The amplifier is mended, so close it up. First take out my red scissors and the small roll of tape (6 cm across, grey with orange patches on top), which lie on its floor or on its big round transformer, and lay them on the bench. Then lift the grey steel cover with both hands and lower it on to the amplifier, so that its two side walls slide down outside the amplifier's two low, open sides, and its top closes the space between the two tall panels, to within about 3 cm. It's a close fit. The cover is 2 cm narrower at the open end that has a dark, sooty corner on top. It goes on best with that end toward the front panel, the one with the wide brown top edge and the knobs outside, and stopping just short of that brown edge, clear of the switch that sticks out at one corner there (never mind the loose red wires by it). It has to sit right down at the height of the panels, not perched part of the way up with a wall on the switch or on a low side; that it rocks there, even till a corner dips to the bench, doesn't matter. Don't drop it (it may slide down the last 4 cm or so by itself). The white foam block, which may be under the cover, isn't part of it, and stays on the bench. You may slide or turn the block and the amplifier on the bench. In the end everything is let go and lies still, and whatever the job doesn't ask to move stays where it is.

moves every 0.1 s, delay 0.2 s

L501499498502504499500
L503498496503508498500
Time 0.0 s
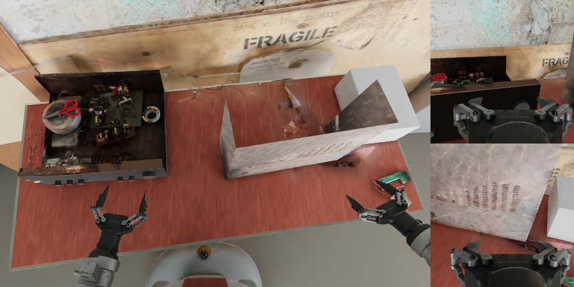C570 R612698293467558574591499542102e593667161 L447694292514524596599499486102e426641134

L501493487505510495500e459479505
L501485479508512492500e457471504
L501486487503515495500
L499487501499517499500
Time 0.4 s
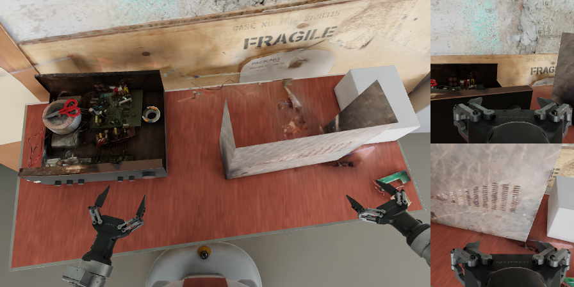C570 R612698293467558574591499542102e593667161 L449689289527515595596493474102e415637136

L501485516497517503500
L501490525494516506500
L502491531494516507500
L501494534494516508500
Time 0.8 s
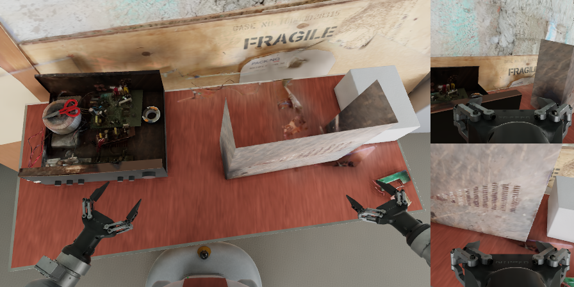C570 R612698293467558574591499542102e593667161 L449686291549518585587490452102e396631145

L499500535493514510495
L498502536492513510495
L499501522495508506500
L497503523496507507500
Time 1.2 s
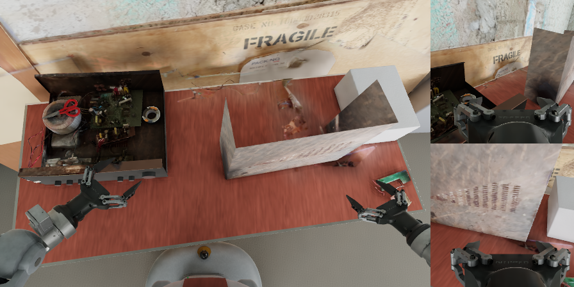C570 R612698293467558574591499542102e593667161 L451684304563533570575493435100e376632167

L499509528493510509500
L497503524496507507500
L496508523495506507500
L500513528492510509500
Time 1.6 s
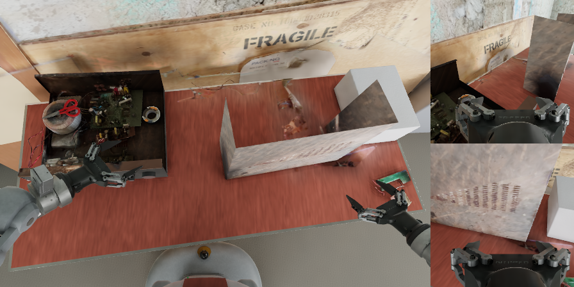C570 R612698293467558574591499542102e593667161 L451685314567545559567496426098e364627190

L496507526496507508500
L493511524496506509495
L498517526492509510495
L495510526496507509500
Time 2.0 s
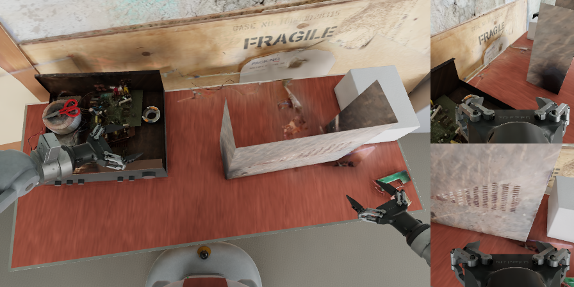C570 R612698293467558574591499542102e593667161 L452688324568556547559496419097e359610215

L494514524496506509500
L498518527494508510500
L499508528497507508500
L496513526496506509500
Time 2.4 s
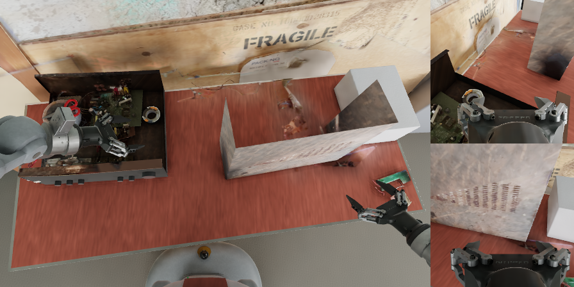C570 R612698293467558574591499542102e593667161 L452694333565568533549496413094e367588242

L497519528495507511500
L499512527498506509500
L497515525497506509500
L498522526496507511500
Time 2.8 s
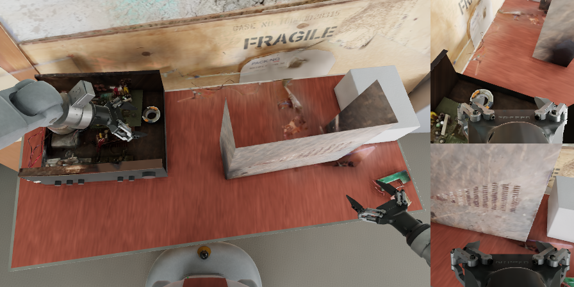C570 R612698293467558574591499542102e593667161 L453699343559578523540497408094e379582262

L500516526498505510500
L498518521499504509500
L498521518499505509500
L500519516499504508500
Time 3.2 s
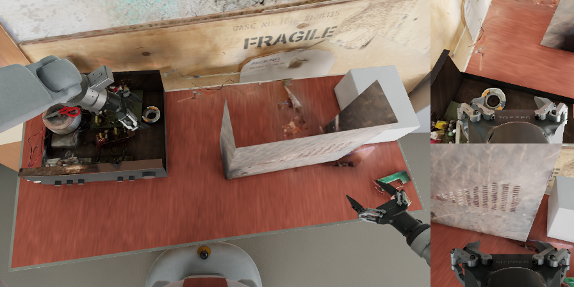C570 R612698293467558574591499542102e593667161 L453707351549586514532498405094e391583276

L500514515499503507500
L499509509499502504500
L500507506500501502500
L499509505500501502500
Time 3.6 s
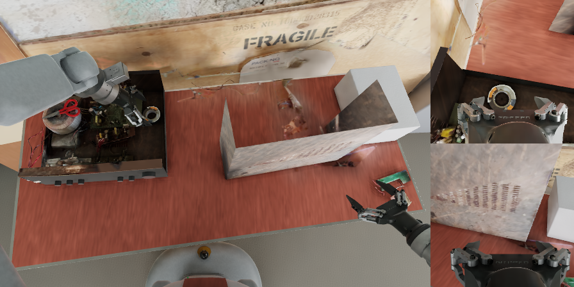C570 R612698293467558574591499542102e593667161 L454714356540591510526499403094e400586284

L501509503500501502500
L501507503500501502500
L501506503
L501507503500501502500
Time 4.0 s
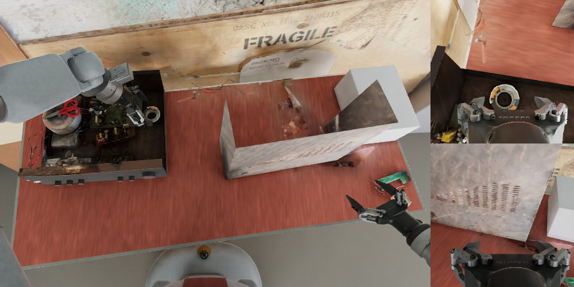C570 R612698293467558574591499542102e593667161 L453718358538592509525499403094e403588286

L500507503
L500504503500501501500
L499502502
hold
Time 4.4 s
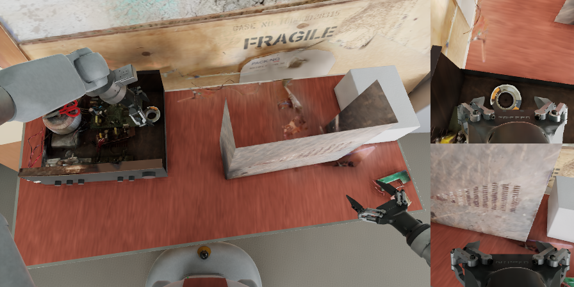C570 R612698293467558574591499542102e593667161 L454720358536593508524499403094e405589287

hold
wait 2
L500506501500500500493
L500512502500500500493
L499516502500500501488
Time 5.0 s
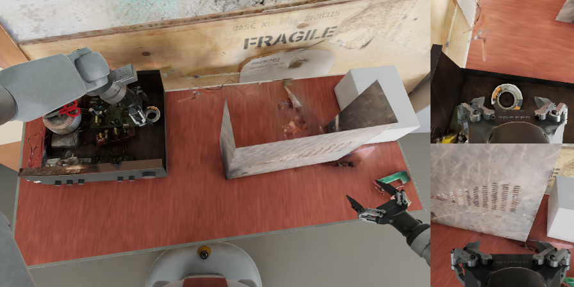C570 R612698293467558574591499542102e593667161 L454721359536593508523500403093e406590288

L499517504501500500492
L500510503501500500460
L498504501500500500463
L499499501500500500474
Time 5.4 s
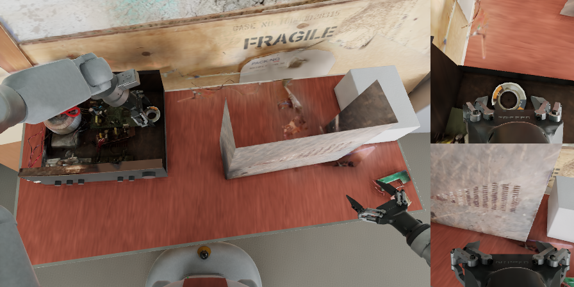C570 R612698293467558574591499542102e593667161 L454727359536593508523500403077e407594289

L500501499500500500486
L500500499500500500486
L500500499499500500486
L502488499
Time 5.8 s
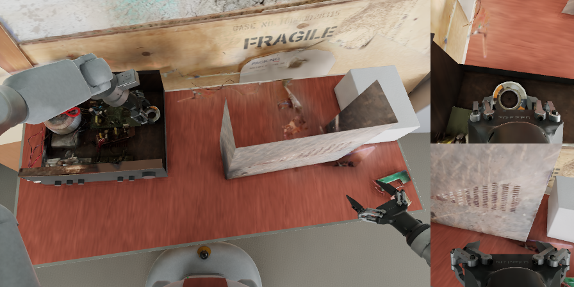C570 R612698293467558574591499542102e593667161 L453727360536593509523500403060e407594289

L503475501
L515463502
L525461501498501499490
L535473501498502499490
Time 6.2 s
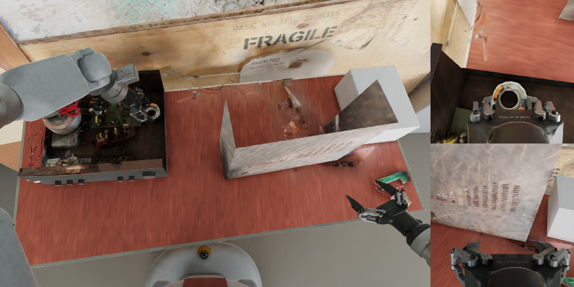C570 R612698293467558574591499542102e593667161 L454721360535593508523500403060e407591289

L536486505499502499490
L533493503
L531499506500502500490
L533505506501503501490
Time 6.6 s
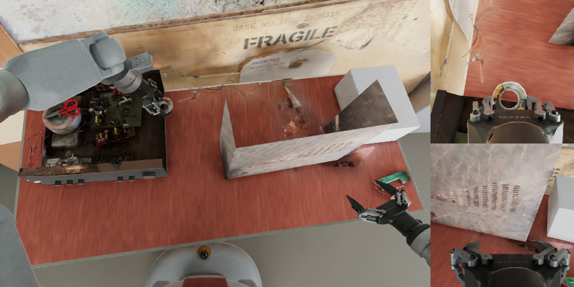C570 R612698293467558574591499542102e593667161 L468711360536593505521497402060e412586290

L532507505
L530512504501502500490
L528518505502502500490
L526519503501502500490
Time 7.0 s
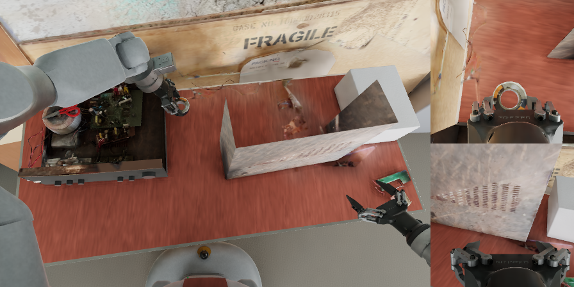C570 R612698293467558574591499542102e593667161 L481714362536593504517498402060e420589294

L519521502
L512521504
L508520502501500500490e503520503
L508515502e501517502
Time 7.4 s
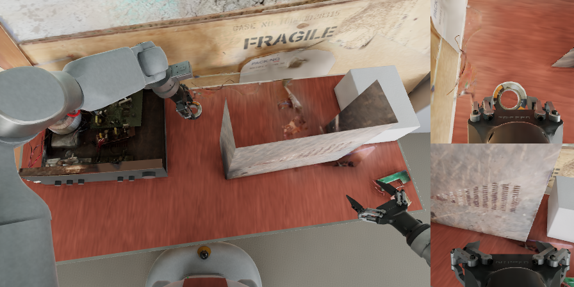C570 R612698293467558574591499542102e593667161 L490723362536593505515499401060e426596297

L506510502
L502509503
L502508503
L501507502
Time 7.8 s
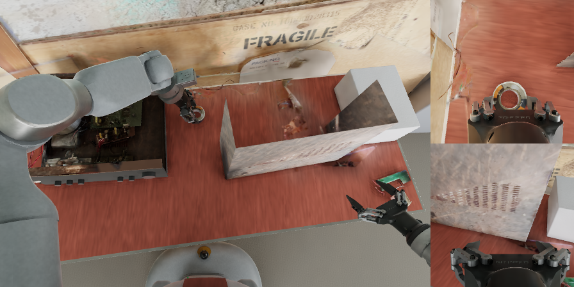C570 R612698293467558574591499542102e593667161 L493729362536593505515500401060e427602298

L501506502
L501506502
L501507501
L500505501
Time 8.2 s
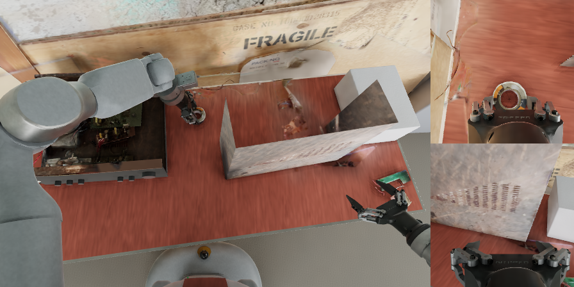C570 R612698293467558574591499542102e593667161 L493732362536593505515500401060e429604298

L500502501
L500500502
hold
hold
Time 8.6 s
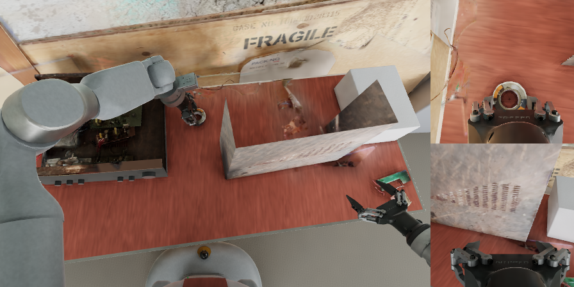C570 R612698293467558574591499542102e593667161 L493734362536593505515500401060e429605298

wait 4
L500500500500501500520
L500500500500501500520
L499500500500500500516
L499500500500500500505
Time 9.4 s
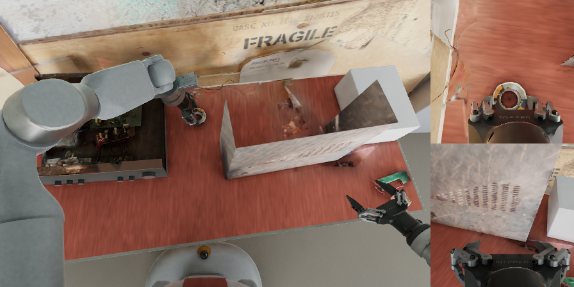C570 R612698293467558574591499542102e593667161 L494734363536593505514500401068e429606298

hold
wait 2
L495485499
L489471499500498500500
L474461498500496501500
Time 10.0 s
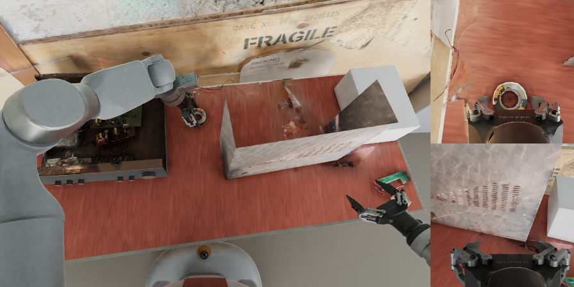C570 R612698293467558574591499542102e593667161 L493733362536593505514500401078e428604298

L464461494499496502500
L463472493499497502492
L468481493499497502492
L470486491498497502494
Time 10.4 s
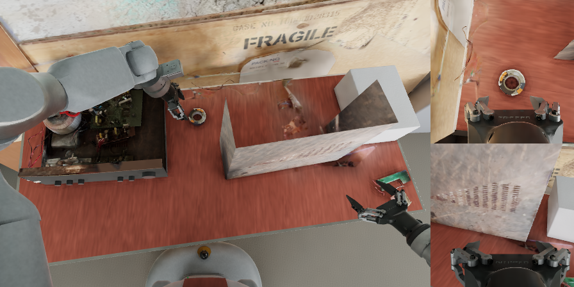C570 R612698293467558574591499542102e593667161 L481718363534594507520501402078e419593294

L479489496
L478491497498499501493
L472490494498498502493
L465488497499497502495
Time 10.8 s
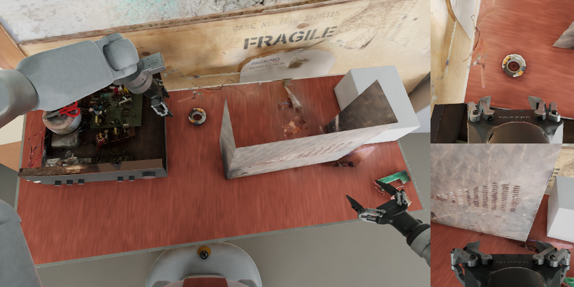C570 R612698293467558574591499542102e593667161 L470712361532595507523499403071e412587290

L477492497
L477494497499498501492
L471492496499498501492
L464491496499497501494
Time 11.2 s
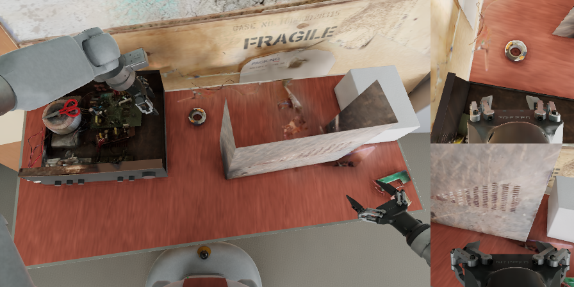C570 R612698293467558574591499542102e593667161 L458709360530595506526498403064e407584287

L476494497
L477495497499499501493
L471494496498498501493
L463493498499497501495
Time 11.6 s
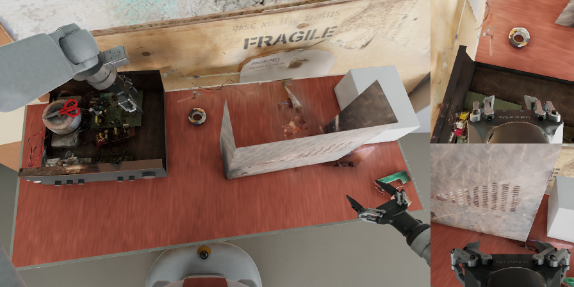C570 R612698293467558574591499542102e593667161 L446706359528596505529497404057e402582283

L474494500
L475495499500498501492
L470494497500498501492
L462494497500497501495e483502488
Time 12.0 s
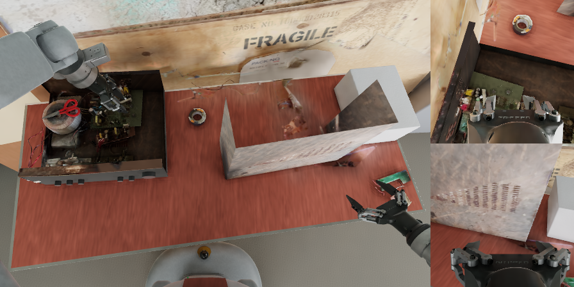C570 R612698293467558574591499542102e593667161 L435704357527596505531496405051e397581280

L474495499e488504492
L477495500500499499495
L472494498500499499495
L461495498501497500500
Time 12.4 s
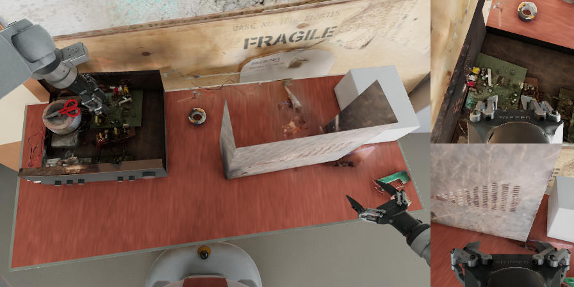C570 R612698293467558574591499542102e593667161 L422702356526596505534495406045e392581276

L473496499
L475496498
L470495497501499500500
L461496497502497500500
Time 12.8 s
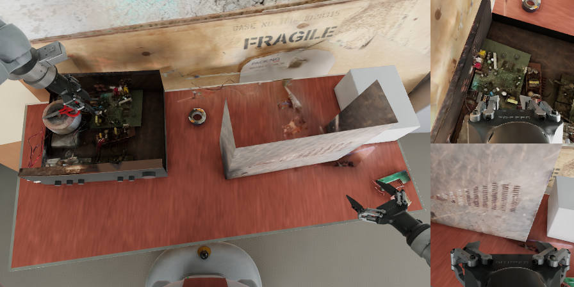C570 R612698293467558574591499542102e593667161 L411701355527596505535495407041e388582272

L473497498
L475498498501498499500
L474498497502498499500
L470500496502498499500
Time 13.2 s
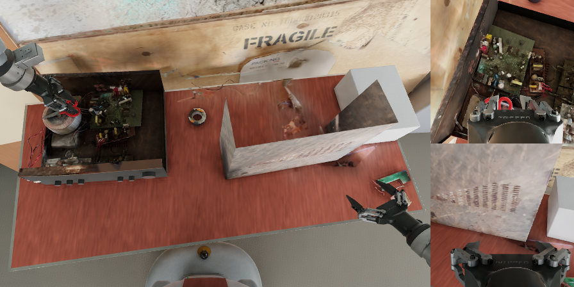C570 R612698293467558574591499542102e593667161 L399699353527596507537497407041e384583269

L478500497
L482499499502499500500
L486503499
L490505499501499499500
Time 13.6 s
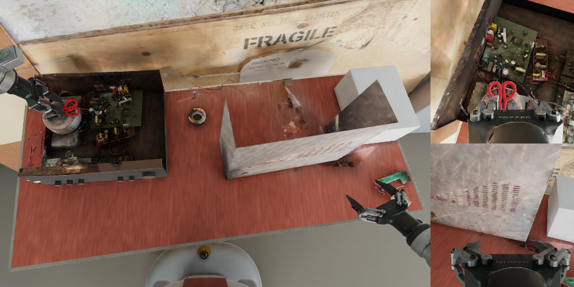C570 R612698293467558574591499542102e593667161 L389699352528595510539498408041e381584266

L494506500
L493504501
L495503501501499499500
L495503501e495505496
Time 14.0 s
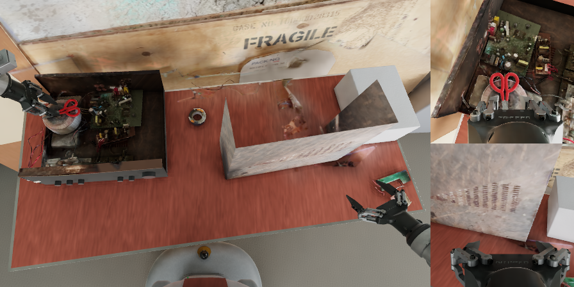C570 R612698293467558574591499542102e593667161 L385702351529595511540499408041e379586265

L494504500
L497502501
hold
hold
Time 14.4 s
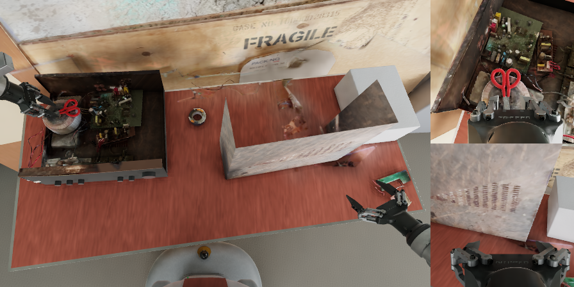C570 R612698293467558574591499542102e593667161 L383703351530595512540499409041e378588264

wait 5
L500505501501500500493
L500510502501500500493
L499514501500500500489
L499514503500499500492
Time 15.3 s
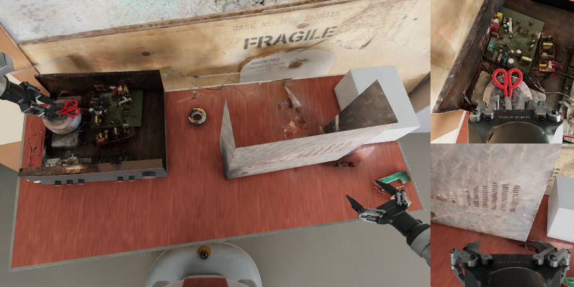C570 R612698293467558574591499542102e593667161 L383704352530595513540500409038e378589265

L500508503500499500467
L500502501500500500470
L501501500500500500482
L501501500500500500487
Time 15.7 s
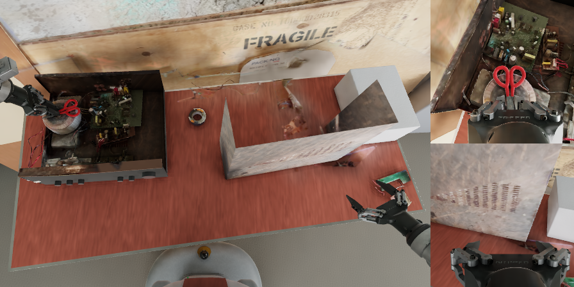C570 R612698293467558574591499542102e593667161 L382708353530595513541500409016e379591266

L500501500500500500487
L500501500500500500487
L502487494500501500490
L503473489501503500490
L508465476502505499490
L513466462501507499490
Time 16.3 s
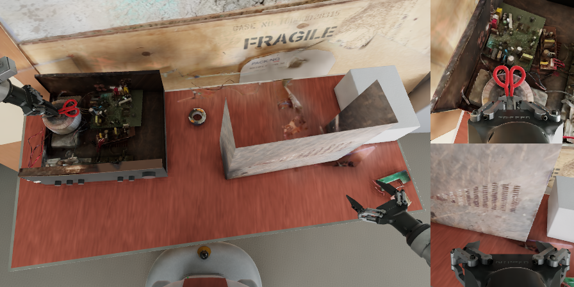C570 R612698293467558574591499542102e593667161 L382705351529595513540501408014e378589263

L516475459499508499490
L517482464499507499490
L514486466499506499490
L509492478499504498490
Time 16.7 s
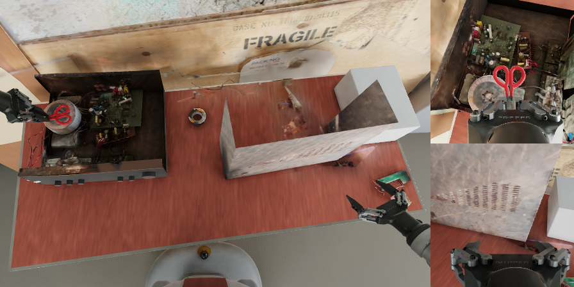C570 R612698293467558574591499542102e593667161 L385692338530595512531502405014e371582248

L510493478499505499490
L509491470498506500490
L512490465498506499490
L509494477499504499490e493507479
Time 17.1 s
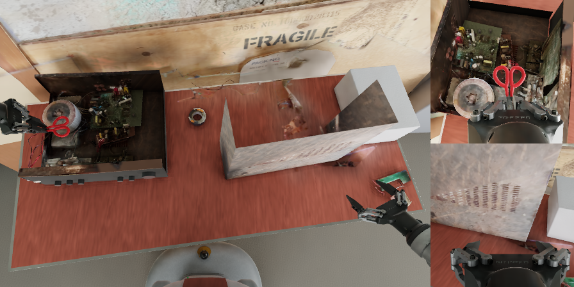C570 R612698293467558574591499542102e593667161 L388688327532595508524500403014e367581238

L509496477498504498490
L509495469497506499490
L510496464496506499490
L509497477498504499490
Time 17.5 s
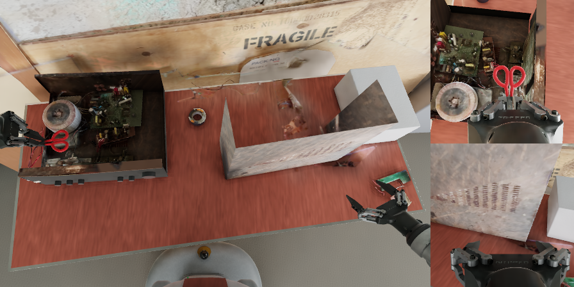C570 R612698293467558574591499542102e593667161 L390686316533594503518497402014e364584229

L508500478498504499490e500494488
L509501469497505499490e502487487
L509502463496506500490
L507501476497504500490
